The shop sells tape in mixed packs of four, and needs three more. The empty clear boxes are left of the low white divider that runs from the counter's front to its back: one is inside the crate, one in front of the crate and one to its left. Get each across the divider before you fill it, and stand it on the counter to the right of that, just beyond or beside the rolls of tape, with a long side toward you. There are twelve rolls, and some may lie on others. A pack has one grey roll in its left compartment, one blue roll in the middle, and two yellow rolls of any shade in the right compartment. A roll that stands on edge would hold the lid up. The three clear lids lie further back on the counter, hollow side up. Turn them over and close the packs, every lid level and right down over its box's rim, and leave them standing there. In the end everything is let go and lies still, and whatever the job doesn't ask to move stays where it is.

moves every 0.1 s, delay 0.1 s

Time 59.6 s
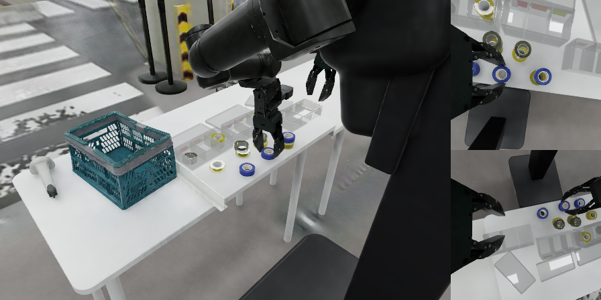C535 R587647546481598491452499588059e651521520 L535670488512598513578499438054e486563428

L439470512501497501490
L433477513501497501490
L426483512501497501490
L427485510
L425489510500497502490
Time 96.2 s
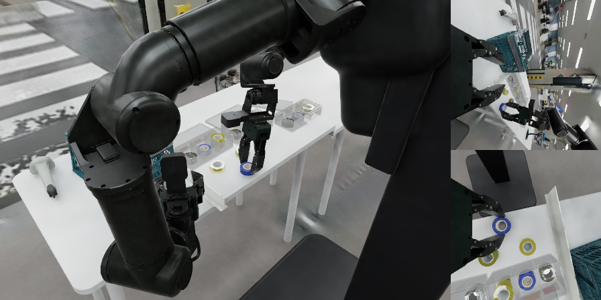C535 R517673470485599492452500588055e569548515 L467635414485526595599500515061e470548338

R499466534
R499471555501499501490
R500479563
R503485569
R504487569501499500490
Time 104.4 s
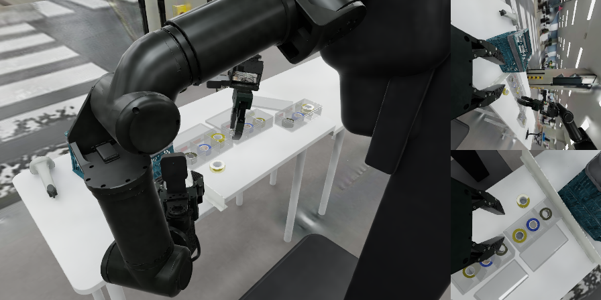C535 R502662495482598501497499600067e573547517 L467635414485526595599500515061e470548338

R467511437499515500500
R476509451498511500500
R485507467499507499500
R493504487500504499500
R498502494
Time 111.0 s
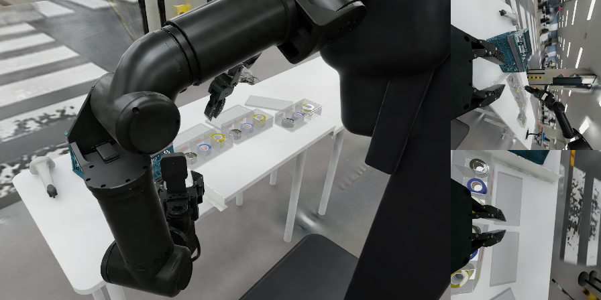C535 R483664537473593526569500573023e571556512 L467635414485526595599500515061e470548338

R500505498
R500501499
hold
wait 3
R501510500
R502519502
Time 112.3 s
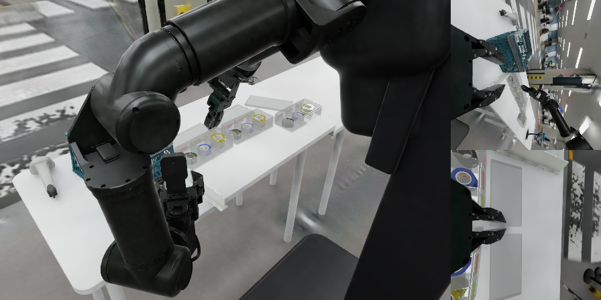C535 R483675537473593526570500571002e564561502 L467635414485526595599500515061e470548338

hold
hold
hold
hold
R500490500 L503499508503498496500
R500481500 L507498515506495491500
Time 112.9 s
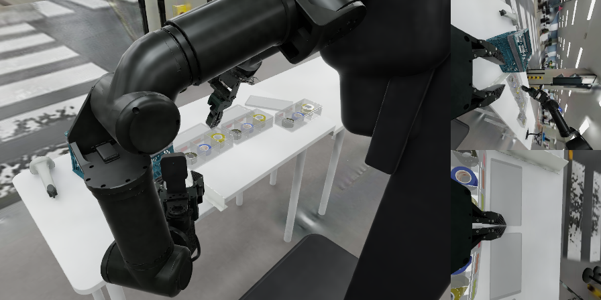C535 R484674537474593527570499571002e568560506 L466634415484525595598498517061e471551340

R502460494 L520498533513492480494
R506445487499501501498 L527497546517488471494
R512440476499502502499 L535497555520488466490
R517442468499502502499 L535496555521487465493e527541511
R524449459499502501498 L533493556522485464490
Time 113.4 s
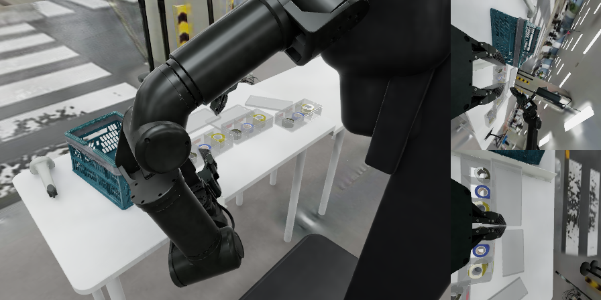C535 R491650530475593528573499568002e583555519 L476633437471508595580448528051e477568350

R528453458499503501498 L533491558523484464493
R529457456499503501499 L531490558522484465491
R528459458499503501498e522490510 L530490558522484465493e552539513
R520470467e512487509 L525491555522484466491e559536513
R513479480500500501498 L520493551521484467494
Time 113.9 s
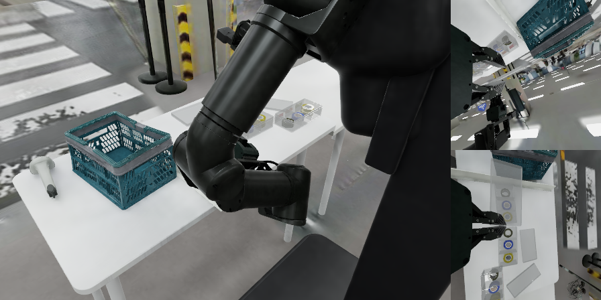C535 R504629511476593529577500563002e597553524 L492630467448499585525404514040e496587359

R507491492 L514494536515488477494
R502497496 L508495524509492485500
Re496492503 L503500509503496493500
Re496492503 L501499503
hold
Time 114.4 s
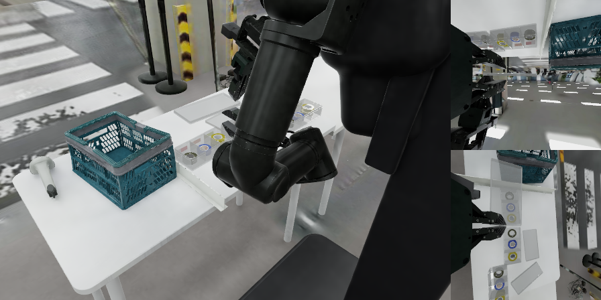C535 R506627509476593529578500563002e598550526 L497628478438500578500400500034e511594365

hold
hold
hold
hold
hold
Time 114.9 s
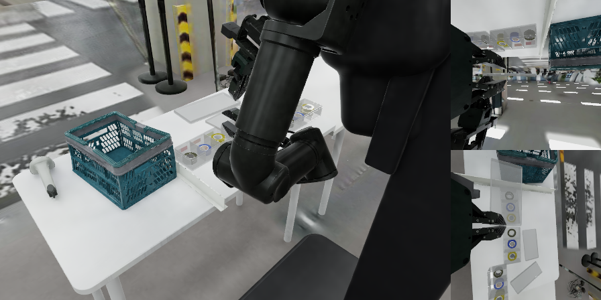C535 R506627509476593529578500563002e598550526 L497628478437500578500400500034e511594365

hold
hold
L491500509
L483500519
L479497524
L481496523
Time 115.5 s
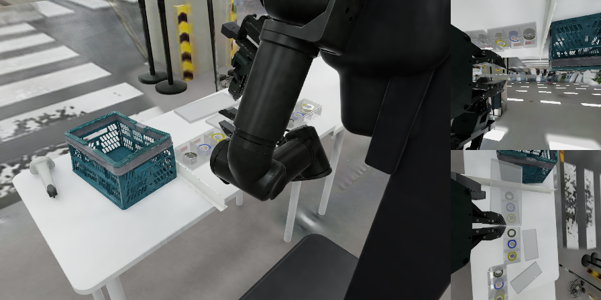C535 R506627509476593529578500563002e598549526 L492629483437501578499400501034e510594368

L488498514501500501466
L494498507501500501466
L498500502500500500475
L499500501500500500490
L499500501500500500489
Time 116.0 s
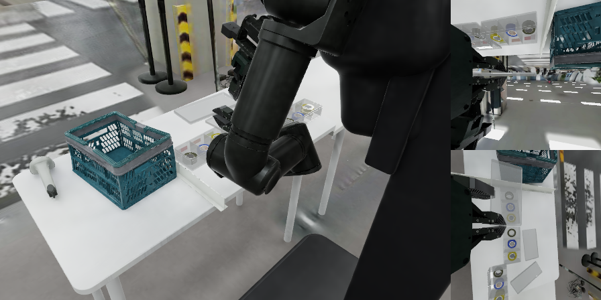C535 R506627509476593529578500563002e598549526 L489628487437500578500400500011e508595371

L499500501500500500489
R500499499500500500517
R500498499500500500517
R500490500500500500514
R500481501500501500506e496481507 L500498501
R501479515e501473510 L500497501497504503490
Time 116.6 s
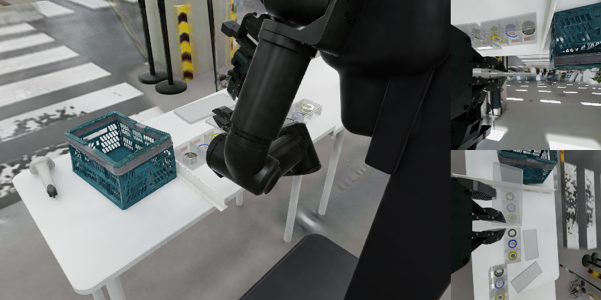C535 R506623508477593528578501562017e599547527 L489629487437500578500400500012e504593371

R504482530 L500496502494507505490
R510494551 L500493502486516511490
R513504564 L502490504480525516490
R516512572502501499500e520480506 L499487503476530524490
R516515571e514482505 L501486505474532528490
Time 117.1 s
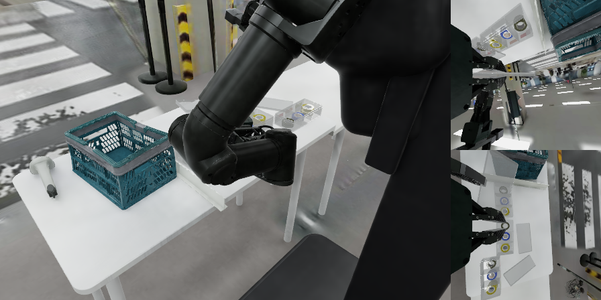C535 R510622530475593528577502564017e605538531 L489626488464514592527407524012e483581370

R516524568503500500500 L499488504477528536490e444440497
R516532565503500501500 L494488503482524542490e463450497
R518543557502499500500 L494496502486520545490
R517548554503499500500 L491496503490519547490
R516553549503498501500 L493499503489516547490
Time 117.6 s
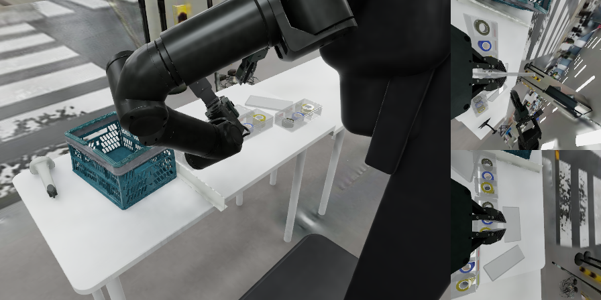C535 R515637561471590531574501567017e606537531 L490622490489528595590463521012e461557373

R516556545503497501500 L491500503488513547490
R517557542503498500506 L495499504487510546490
R515556538503498501506 L496500505485506547490
R513542528503499500505 L501501506485504547490
R513530519502500499500 L504502507485503547490
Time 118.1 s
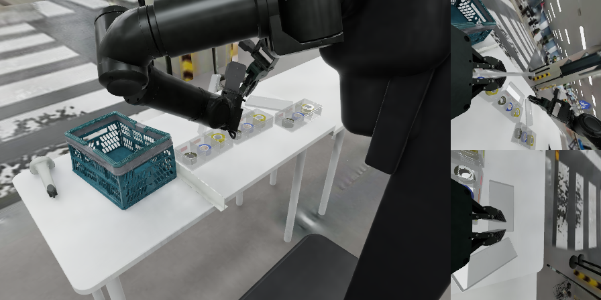C535 R520662579465588533570501571022e599546528 L485625491471538588586551506012e458547388

R506514510 L504517505480501544490
R506506505 L505526506477499541490
R503501502 L503536507475497533490
R502501502 L503545506474494527490
R503501502 L501535505482495518490e545560507
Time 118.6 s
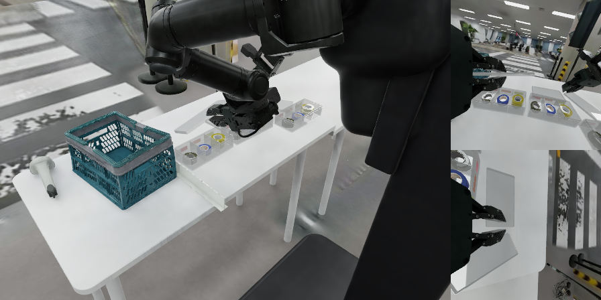C535 R520665582465587534570501571023e596550526 L484638494441540570533591476012e471555417

R502501501 L503530498487494509490
R502501500 L502517497494496504490
L502506499
L501502498
L500501498
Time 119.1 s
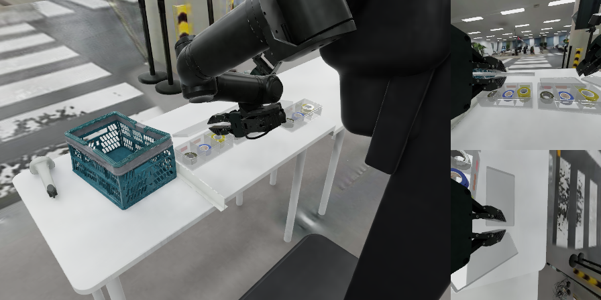C535 R521665582465587534570500571023e597550526 L485645494434542562526591467012e482569419

L500502498
L500502498
L501501498
L500501499
hold
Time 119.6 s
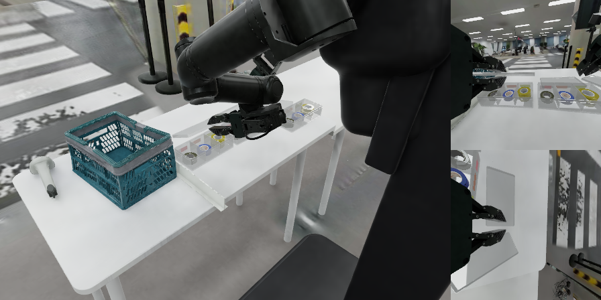C535 R521665582465587534570500571023e597550526 L485646494434542562526591467012e483571418

hold
hold
L502509501503500505490
L504518502507501510490
L507530495505501507490
L504532494503500505490
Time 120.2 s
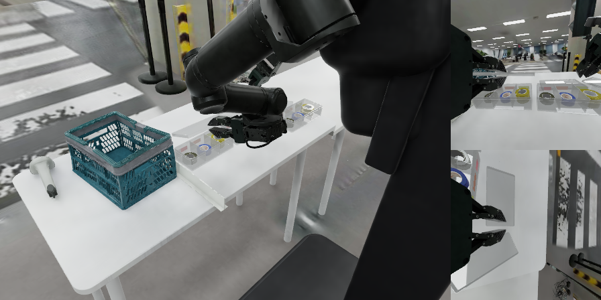C535 R521665582465587534570500571023e597550526 L486651495431531566518595475012e489576416

L500524496501500503490e520518491
L501520497e515516489
L497512493
L495505493
L494501494
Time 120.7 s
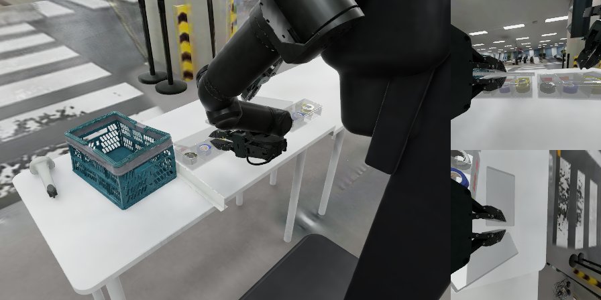C535 R521665582465587534570500571023e597550526 L485658493430528566515596476012e495582412

L495501493e499507485
L497503494503500498490e499509480
L500508492505499494490
L504507492505500497490
L506503492504500501490
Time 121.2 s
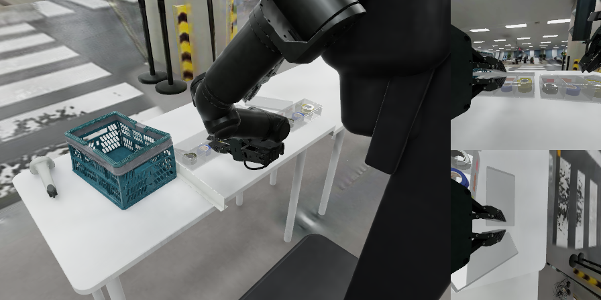C535 R521665582465587534570500571023e597550526 L484659491431526568518597482012e494585406

L509504490502500502490e514513484
L509503492e514513482
L505505491
L502503496
hold
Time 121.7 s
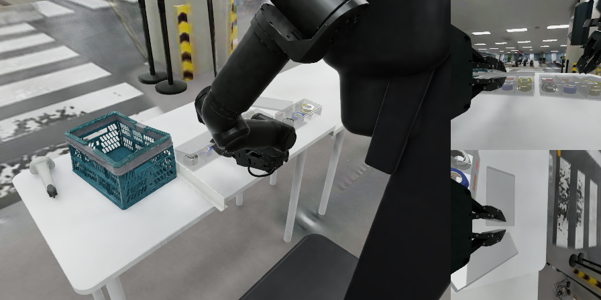C535 R521665582465587534570500571023e597550526 L486660488431523569517597484012e497588401

hold
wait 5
L501500499500500501514
L501499498500500501506
L510497490
L518495484e511510478
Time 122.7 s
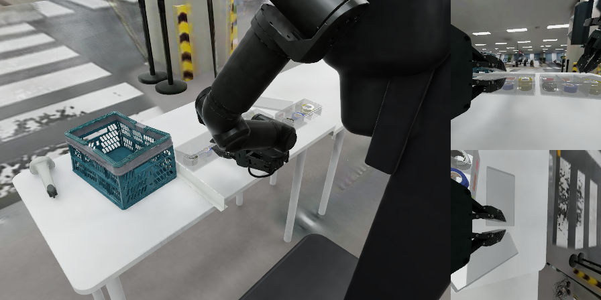C535 R521665582465587534570500571023e597550526 L487659487431522568515598484017e497589399

L516488487e508509477
L509481491
L499461503503495493500
L495450508504490488500
L485459518507482477500e509504496
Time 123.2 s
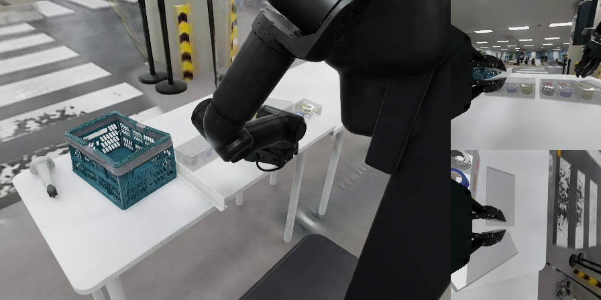C535 R521665582465587534570500571023e597550526 L490647483428528564524596485017e499591394

L479477523509475468500e520507504
L473492525510470464500
L470502526510469463500
L466512525509468463494
L467518524508467463494
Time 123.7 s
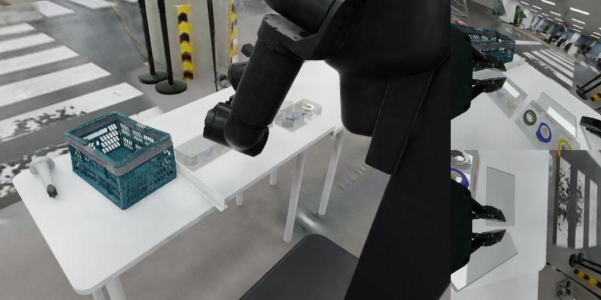C535 R521665582465587534570500571023e597550526 L480645496435567536576561522016e504591401

L467524525508467462492e491482541
L467527526508468462494e468472538
L462526521506472469489
L468525520505475473492
L483524512503485483500
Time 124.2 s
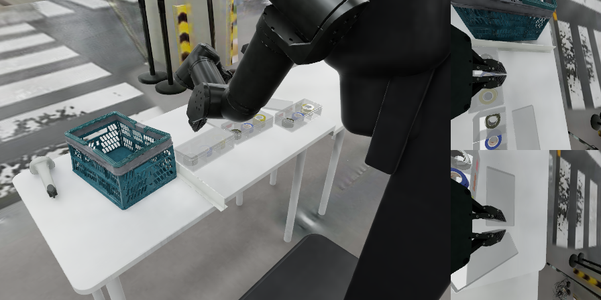C535 R521665582465587534570500571023e597550526 L468660508475594523574503568000e499583416

L489520504500494495500
L503512496
L509503491e494505487
L511500491e492506483
L506502488
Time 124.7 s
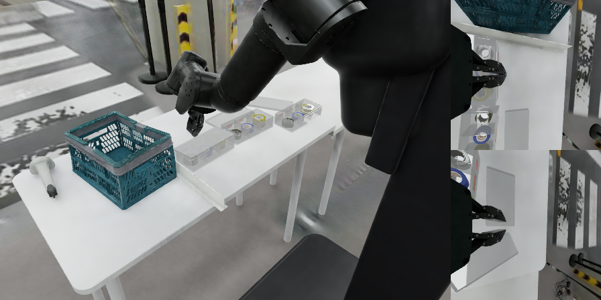C535 R521665582465587534570500571023e597550526 L467665506478595522570499572000e494579418

L507501494
L506501497
L500501501
L496501505e488490505
L496500505e488490504
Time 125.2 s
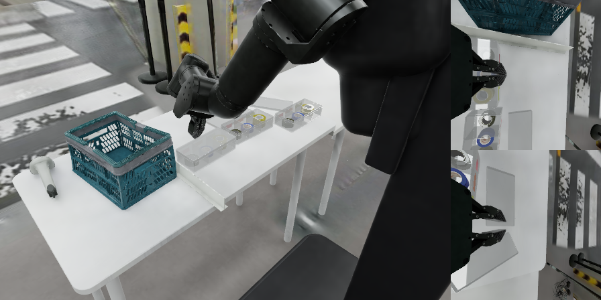C535 R521665582465587534570500571023e597550526 L470666506480595522570498572000e493580415

L493499501
hold
hold
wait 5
R500510501 L500489500
R501519501 L501478499501501500500
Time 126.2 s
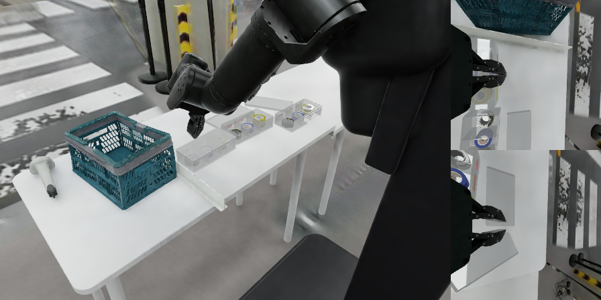C535 R521666582465587534570501571023e595551525 L468664506478595521570501571000e490580410

R503524500 L514471483509507503514
R503524501 L527473463515513506510e487525413
R502513501501500499477 L542486442518518508519e487518386
R502503501501500499477 L552492437520521509514
R500498501500500500484 L559497434520522508521
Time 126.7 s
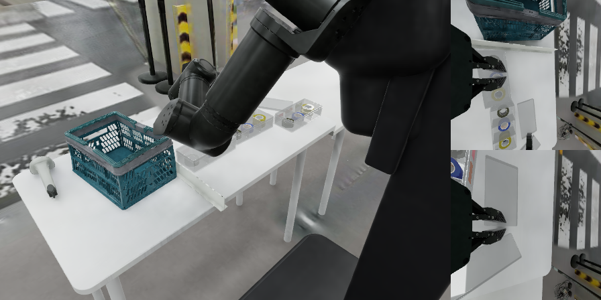C535 R522675582466587534570500571002e591556521 L478652489474582551584493554017e485581378

L557498434519521507515
L558499432519521507522e489450419
L558501431518520507516e487448442
L558503429518521507522
L557506429516520506515
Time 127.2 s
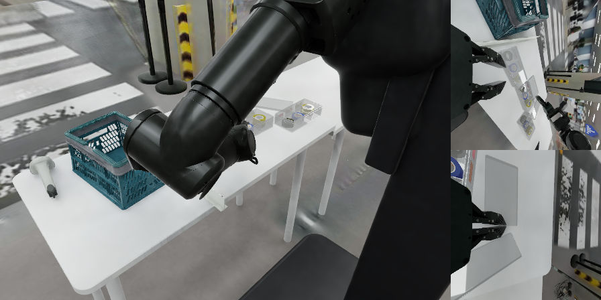C535 R522674582466588534570500571002e591556521 L502647460488551585599496517045e482567340

L538508445511514505514e500488489
L525509461506509503508e495496501
L510503484503505502505
L503503494
hold
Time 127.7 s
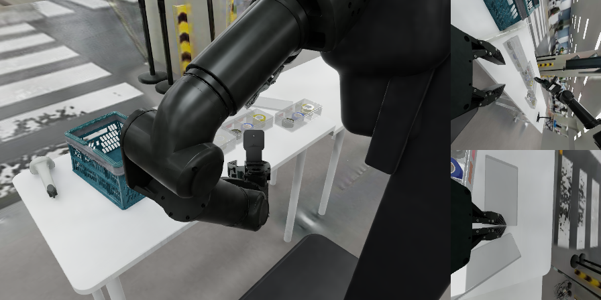C535 R522674582466587534570500571002e592554522 L513648444499539592600500502059e482562335

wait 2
R500489501
R500477500
R503454495
R506439486500501501498
R518451466500502502498
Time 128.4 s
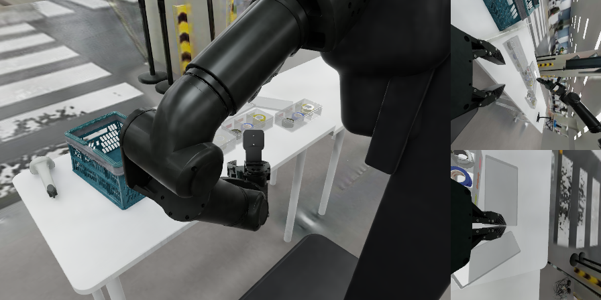C535 R525659580468588535571499570002e604548527 L513648444499539592600500501060e482562335

R528471448500502502498
R540497433498502500498
R540508433498503500498
R534515445
R526518458499501500498
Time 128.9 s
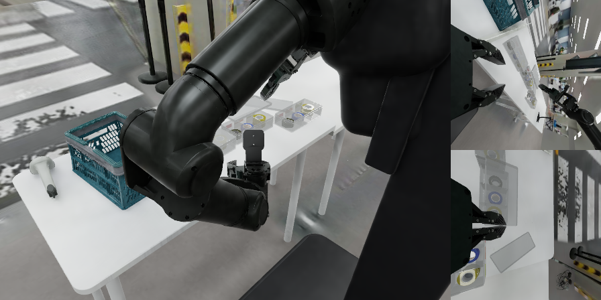C535 R541654554468587537575500566002e626541528 L513648444499539592600500501060e482562335

R514520479
R506524490e492508500
R502514499499500499515e491503501
R501503501500500499515
R500498502501501500513
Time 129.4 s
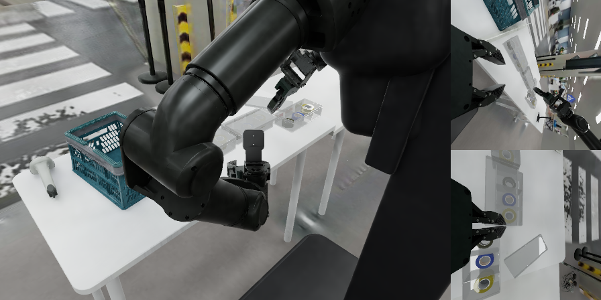C535 R545661548468588536575500566011e628543527 L513648444499539592600500501060e482562335

R501499501500501500506
hold
hold
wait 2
R500491500
R500481500
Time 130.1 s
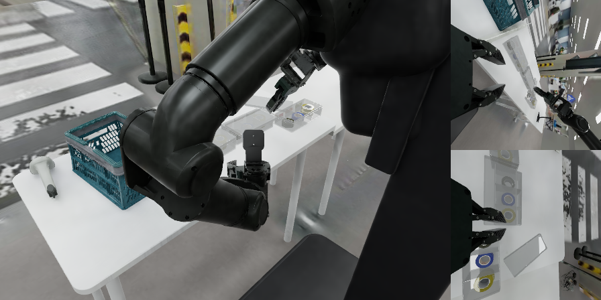C535 R545660548469588536576500565016e630543526 L513648444499539592600500501060e482562335

R497473495499504508500
R495471489498508516500
R500487477495513525500
R500500469493516532500
R507514462491518534507
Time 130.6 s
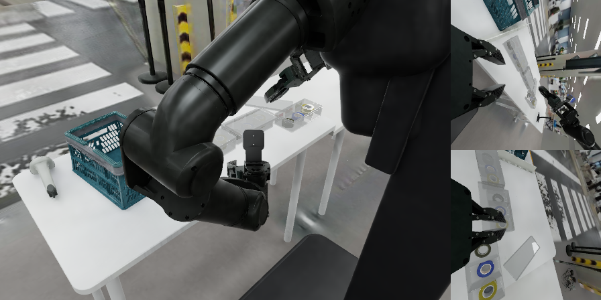C535 R541648544445573541580532551016e638545521 L513648444499539592600500501060e482562335

R507518461490518535507
R508521460490519534508
R507520462491519534505
R504518462491519535505
R504516466492521536500
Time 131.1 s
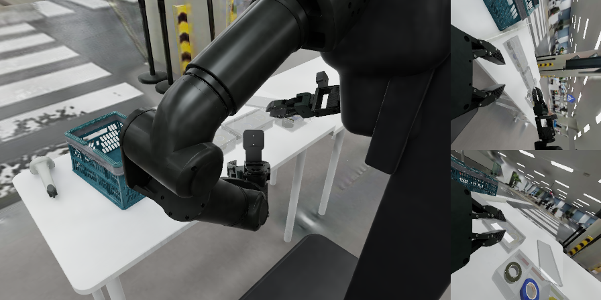C535 R539653526423534554551584520025e637569504 L513648444499539592600500501060e482562335

R504515468492522537505e492555424
R506516470491523537500e483547423
R503517482493519529500e476533442
R500518493495514519500
R490517513498506508500
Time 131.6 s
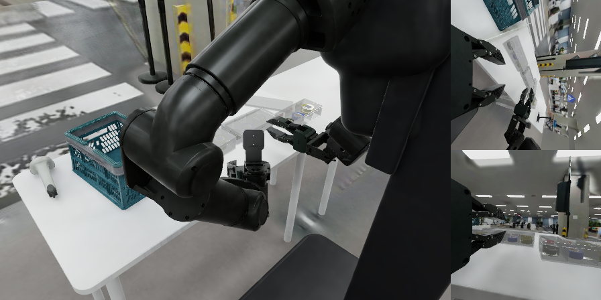C535 R538658515433501574501600500030e629589479 L513648444499539592600500501060e482562335

R483517523
R482508525
R484501519
R491500510501500500470
R496500505501500500470
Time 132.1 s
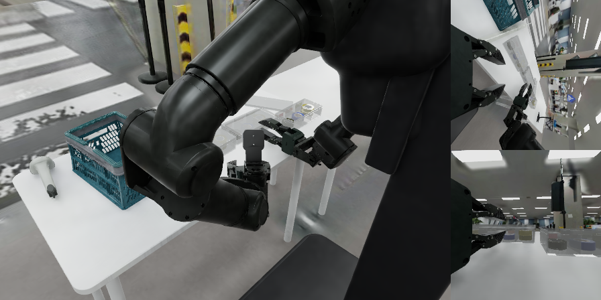C535 R531663523434500575500600500023e620592477 L513648444499539592600500501060e482562335

R499501502500500500478
R500500501500500500489
R500500501500500500489
R500500500500500500489
R500490500499500497490
R500479500499500495490
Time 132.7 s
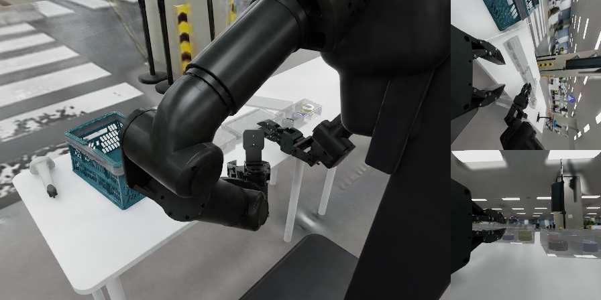C535 R531662524435502576502600499012e622589482 L513648444499539592600500501060e482562335

R498459499505488489490
R496446498510476482490
R498435503517466477490
R495430500520460475490
R499439504528465474490
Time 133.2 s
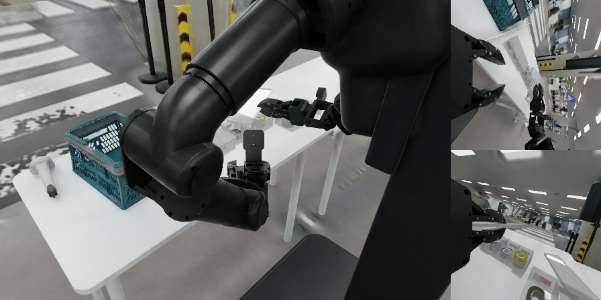C535 R529636524411517542531591528012e637569505 L513648444499539592600500501060e482562335

R499448506535469477490
R498465505541475481490
R499474512547480487490
R498485507547482487490
R500489511548485486490
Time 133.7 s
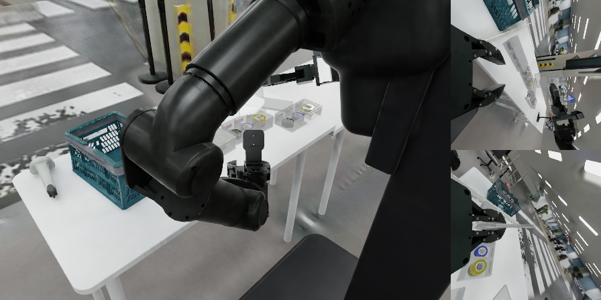C535 R529620525406530518527530592012e646541520 L513648444499539592600500501060e482562335

R498491511549488485490e503478505
R496494510549492483490e499482505
R495497506548496482490
R494499505548499482490
R493513500544499480490
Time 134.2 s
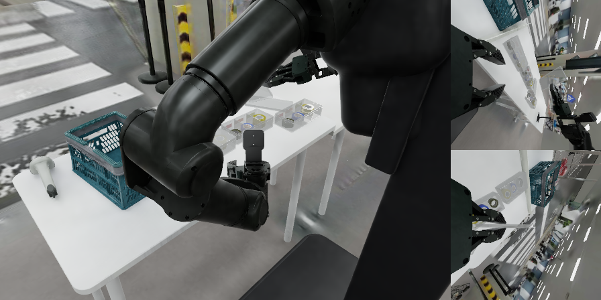C535 R529620531416538539509440579012e642536522 L513648444499539592600500501060e482562335

R493525499540500478490
R494518495524499486490
R494534494516501485490
R499555504518507479490
R495549498514505482490
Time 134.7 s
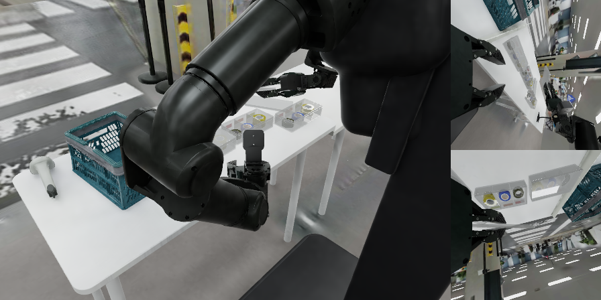C535 R528637533433541562484410541012e622548526 L513648444499539592600500501060e482562335

R496533497509503489490e464530486
R499516501505502495490
R499506499
hold
hold
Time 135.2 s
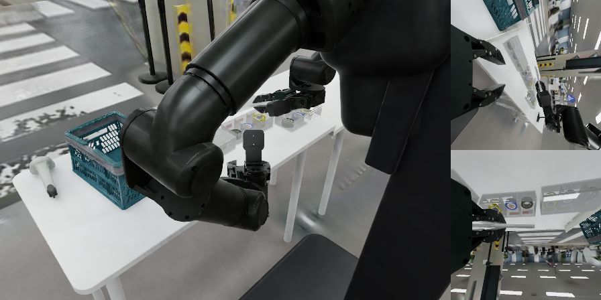C535 R527645532439542567476409535012e608560522 L513648444499539592600500501060e482562335

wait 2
R500509499504500505490
R500518497507500510490
R505530495506501506490
R505532496505501503490
R501524498503500502490e502522481
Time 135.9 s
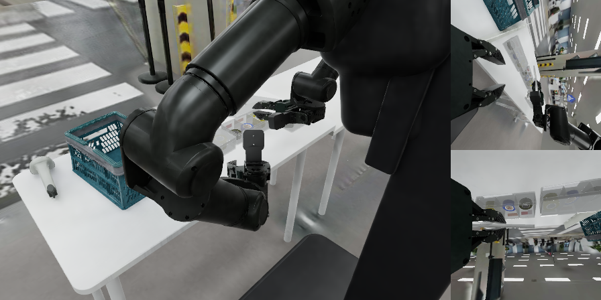C535 R526653532435528571487404526012e607567516 L513648444499539592600500501060e482562335

R502519499e506516486
R501511498
R496504496
R493500494
R495500494
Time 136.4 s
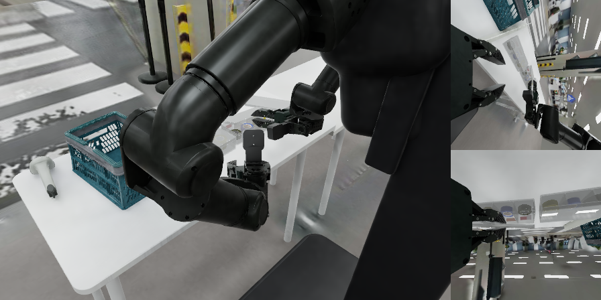C535 R525658531435527571487404525012e606573511 L513648444499539592600500501060e482562335

R497503494503500497490e500509490
R499506495505500494490e498513487
R504507493504501498490
R505503492504500502490
R508503491503500502490
